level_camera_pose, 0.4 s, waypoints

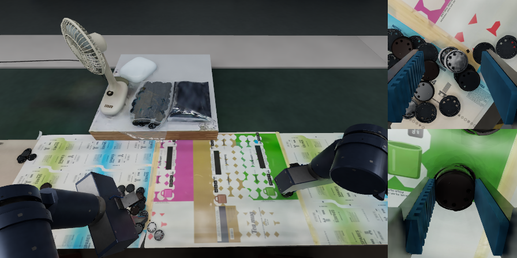R 312 571 171, 0 100 0, 98 0 18, 28. L -154 523 99, 24 96 17, 58 0 -82, 42. Camera 610, 1 81 59, 100 -1 0
R578643293500600500598500518028 L461631275524596517558500418042

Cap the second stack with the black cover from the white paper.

R578643293500600500598500518060 L462631275524596517558500418041
